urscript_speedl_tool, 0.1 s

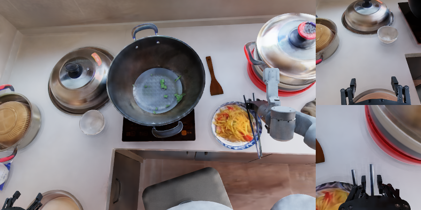R 265 835 297, 2 83 56, 100 0 -3, 23. L -492 665 -42, 6 57 82, 100 -1 -6, 70. Camera 874, -12 93 34, 99 13 0

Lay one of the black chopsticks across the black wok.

speedl(in_tool([0.014, 0.002, -0.006, 0.01, 0.03, 0.02]), a=5) # right
rq_move(189) # right
speedl(in_tool([0.000, 0.000, 0.000, 0.00, 0.00, 0.00]), a=5) # left
rq_move(0) # left
